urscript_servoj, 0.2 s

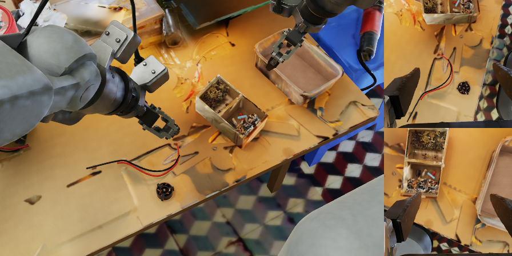R joints 74 53 -130 111 134 -27 11, 477 -200 198, 26 13 -96, 44 -90 0, 80. L joints -70 -48 121 -114 -90 19 18, 430 91 225, 16 -44 -88, -94 -34 0, 79. Camera 29 231 845, 48 -25 -84, -45 -89 0
servoj([1.2863, 0.9198, -2.2701, 1.9396, 2.3356, -0.4647, 0.1991]) # right
rq_move(52) # right
servoj([-1.2185, -0.8423, 2.1088, -1.9952, -1.5657, 0.3400, 0.3162]) # left
rq_move(53) # left

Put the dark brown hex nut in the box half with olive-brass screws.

halt
